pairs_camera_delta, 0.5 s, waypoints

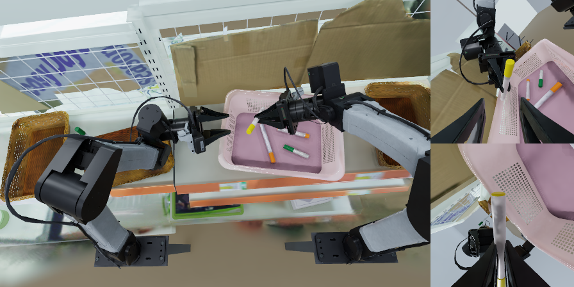R 125 -72 684, -85 10 52, 35 85 40, 12. L 25 -51 656, 99 -9 -7, 12 89 44, 43. Camera 760, -7 -38 -92

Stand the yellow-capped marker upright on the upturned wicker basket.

R: position x=-25 y=-1 z=-11 rotation rx=-2.5 ry=-3.2 rz=+3.6 grip=-12 | L: position x=+2 y=-2 z=-3 rotation rx=+0.9 ry=+0.3 rz=+0.1 grip=+1
